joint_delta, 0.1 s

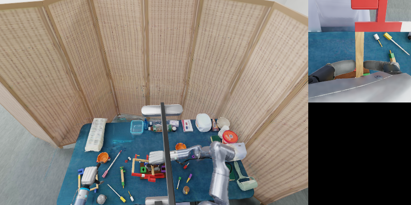R joints 81 -63 -3 -90 -120 55 37, 283 20 238, -49 23 -84, 8 97 22, 12, tips -9 102 111, -23 122 132, -28 81 85, -45 83 78, -63 85 73. L joints -2 -60 1 -106 90 85 6, 296 350 190, 37 -54 -75, 92 8 39, 103, tips 0 66 144, 9 159 146, 16 84 79, 34 90 74, 51 88 66. Camera -97 30 1247, 69 -3 -72, -4 -100 0

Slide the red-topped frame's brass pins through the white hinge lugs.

R500484488510488493491488t500500500
